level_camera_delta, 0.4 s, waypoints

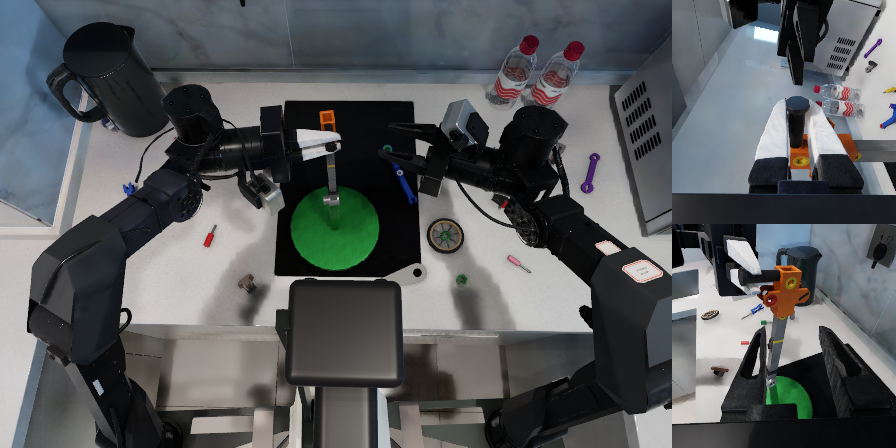R 77 568 317, -92 10 37, 38 2 93, 35. L -14 551 310, 99 0 11, 2 98 -20, 9. Camera 929, -1 95 32, 100 1 0

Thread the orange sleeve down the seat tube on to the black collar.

R500500500500500500499 L502511496500500500491
